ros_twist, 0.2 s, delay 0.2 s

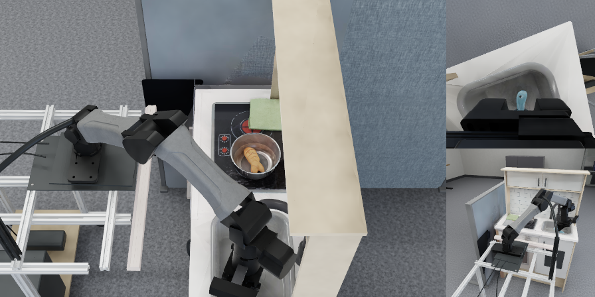R 387 -307 52, -6 -17 -98, -94 34 0, 13. Camera 323 -844 1266, 1 58 -81, 100 0 1

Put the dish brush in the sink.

twist: {linear: {x: -0.002, y: 0.001, z: 0.006}, angular: {x: -0.02, y: 0.00, z: 0.01}}
gripper: {position: 0.000}
